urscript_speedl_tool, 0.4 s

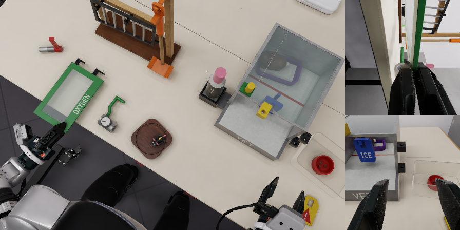R 246 697 7, 52 20 83, 85 0 -53, 55. L -285 821 169, 66 3 75, 1 -100 3, 4. Camera 849, 0 97 24, 100 0 0

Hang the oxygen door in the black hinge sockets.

speedl(in_tool([0.000, 0.000, 0.000, 0.00, 0.00, 0.00]), a=5) # right
rq_move(81) # right
speedl(in_tool([0.001, -0.003, -0.001, 0.00, 0.00, 0.01]), a=5) # left
rq_move(255) # left
